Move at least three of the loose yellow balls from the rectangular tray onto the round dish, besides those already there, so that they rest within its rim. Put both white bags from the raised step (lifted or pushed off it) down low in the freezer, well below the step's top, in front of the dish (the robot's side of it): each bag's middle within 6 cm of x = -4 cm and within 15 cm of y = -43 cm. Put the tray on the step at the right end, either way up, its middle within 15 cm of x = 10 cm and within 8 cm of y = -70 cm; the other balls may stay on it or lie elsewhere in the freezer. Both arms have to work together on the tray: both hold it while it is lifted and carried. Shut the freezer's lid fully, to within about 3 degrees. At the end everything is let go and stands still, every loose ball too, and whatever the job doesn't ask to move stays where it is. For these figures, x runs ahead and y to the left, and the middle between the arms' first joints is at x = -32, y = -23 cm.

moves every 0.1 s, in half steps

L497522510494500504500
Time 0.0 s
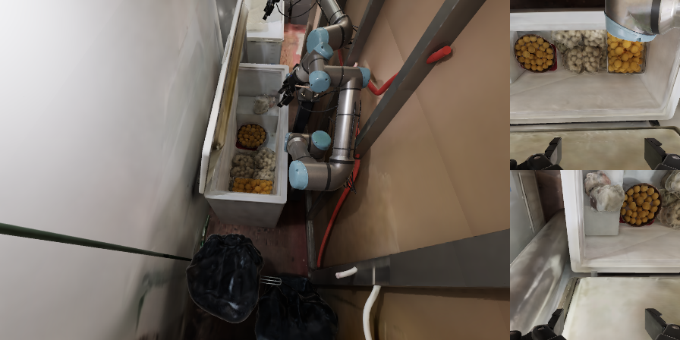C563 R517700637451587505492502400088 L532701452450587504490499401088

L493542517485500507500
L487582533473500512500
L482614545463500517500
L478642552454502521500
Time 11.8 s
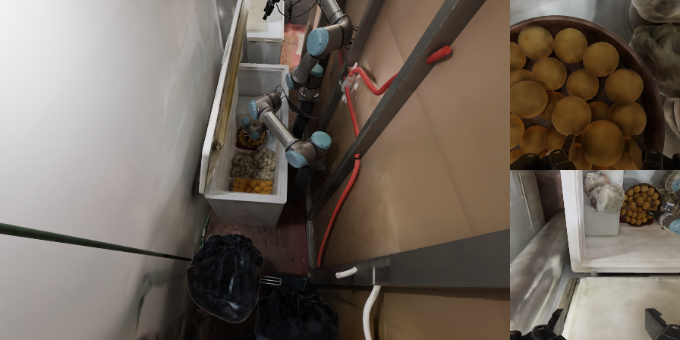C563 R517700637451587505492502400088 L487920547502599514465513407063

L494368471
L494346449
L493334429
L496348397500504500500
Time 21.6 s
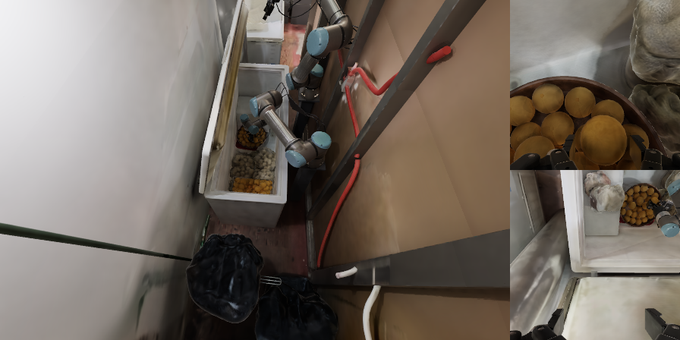C563 R517700637451587505492502400088 L503919545528596497466507406062

L486374477
L490352453502502502507
L495340431502506502507
L490352399504518506506
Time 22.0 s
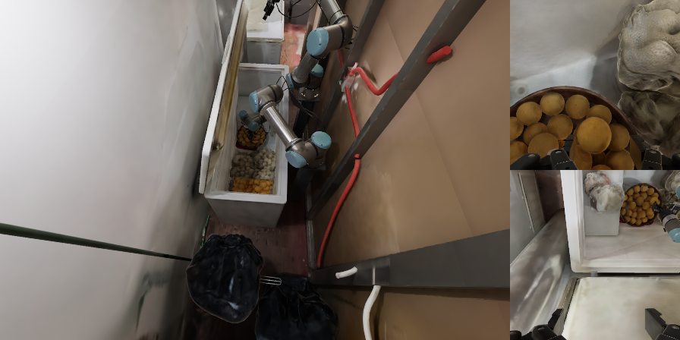C563 R517700637451587505492502400088 L502903540527596497465507407064

L482368372505528510506
L474392349507540515500
L467408335507548517500
L461420326509552519500
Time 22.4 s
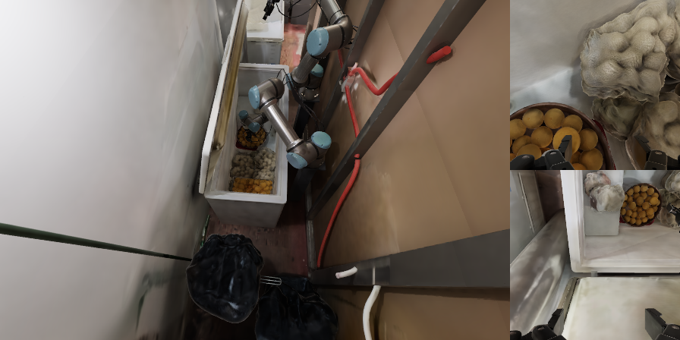C563 R517700637451587505492502400088 L499889523522597496451507413069

L460426320509556519500
L458430318509556519495
L458432318509558519495
L458432318509558519494
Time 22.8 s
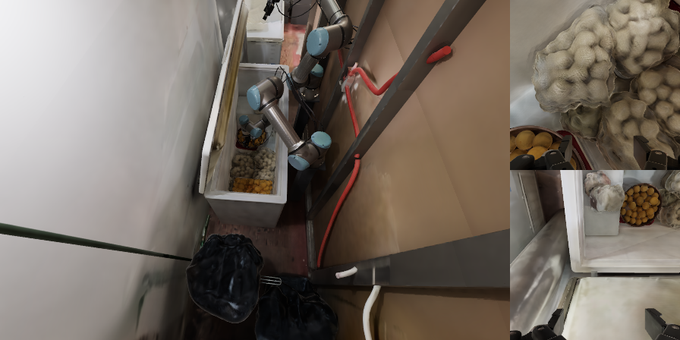C563 R517700637451587505492502400088 L494881501513599495432506427067

L458432316509558519490
L460436314509558519500
L462440315509556519500
L464446313509554519500
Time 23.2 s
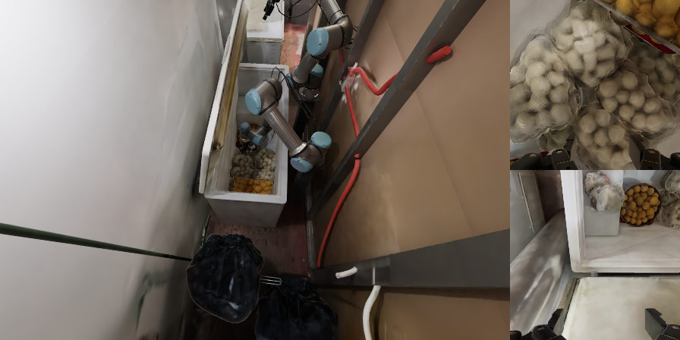C563 R517700637451587505492502400088 L489874479505600497416503446059

L469452311509554519500
L473458307507552519500
L477466306507552519500
L481474304507550519500
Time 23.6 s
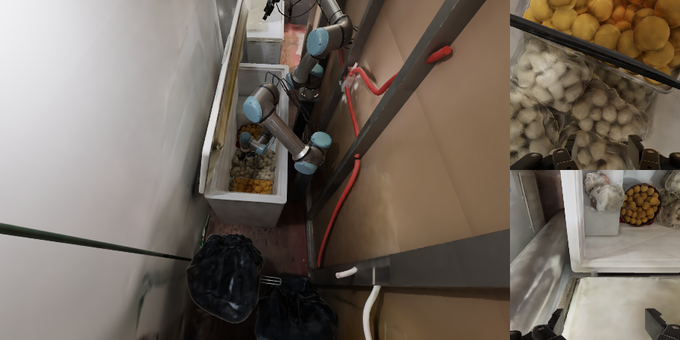C563 R517700637451587505492502400088 L486869456497600500406497465058

L485480304507548517500
L487486306507546517500
L491490309507544515500
L495496333505538512500
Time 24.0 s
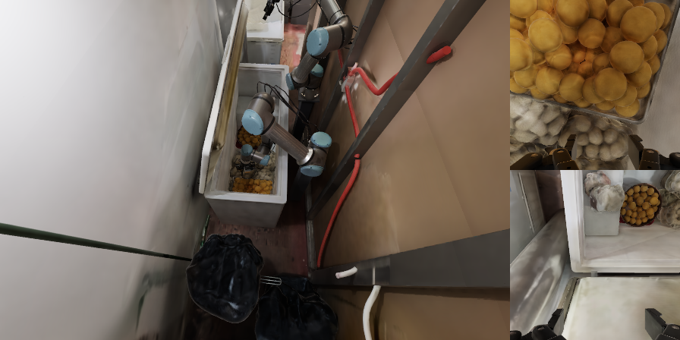C563 R517700637451587505492502400088 L484867433491599504402492484058

L497498357505532510500
L500498402503522508500
L503498438502514504500
L503500466500508502500
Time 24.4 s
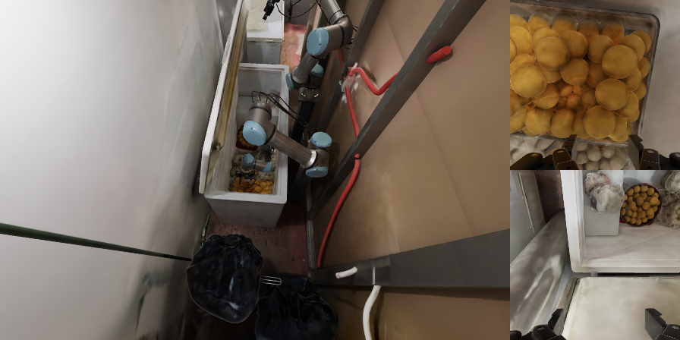C563 R517700637451587505492502400088 L483867420488599507401488494058

L503500482
L503500490
L502500494
hold
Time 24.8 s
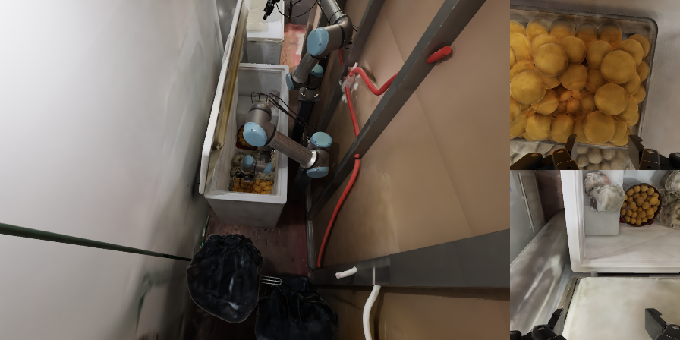C563 R517700637451587505492502400088 L483867418488599507401488496058

hold
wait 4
L498516504
L496534506
L491558509502500502500
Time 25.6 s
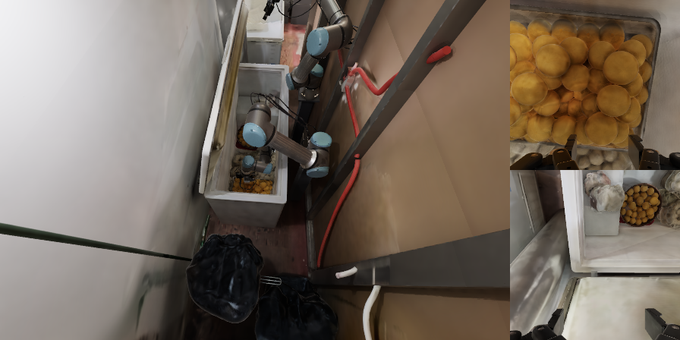C563 R517700637451587505492502400088 L484868418488599507401488496058

L487578511
L485580511
L487578511
L489570509
